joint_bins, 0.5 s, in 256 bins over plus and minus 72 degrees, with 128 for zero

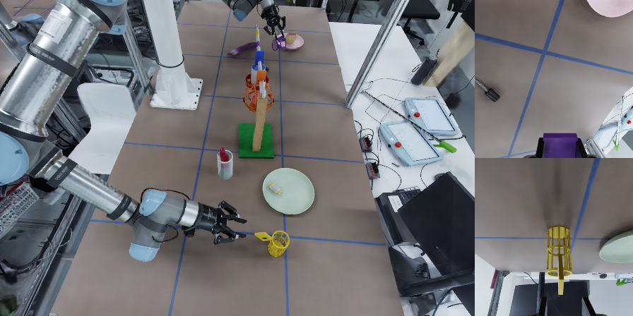R joints 61 -118 78 17 84 230, 417 -854 196, 85 0 -53, 1 100 0, 45. L joints -51 -99 -98 -149 -109 -174, 575 342 191, 49 -42 -77, 87 34 36, 38. Camera 406 -1129 996, -2 57 -82, 100 7 2

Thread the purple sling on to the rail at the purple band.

128 128 128 128 128 128 132 125 130 132 94 117 193 0
